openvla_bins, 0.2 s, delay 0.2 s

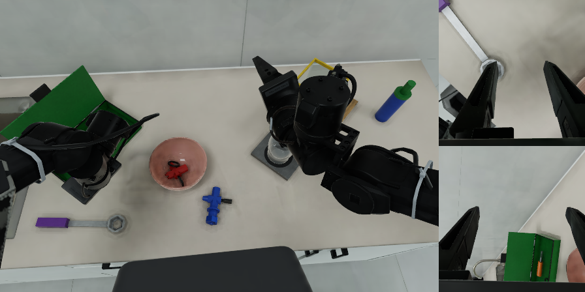R 80 -115 502, -28 -70 66, 37 55 75, 76. L -265 83 627, -25 30 92, 56 -73 40, 43. Camera 722, 0 -47 -88

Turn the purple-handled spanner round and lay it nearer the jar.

128 128 128 128 128 128 186 101 149 136 130 108 96 102
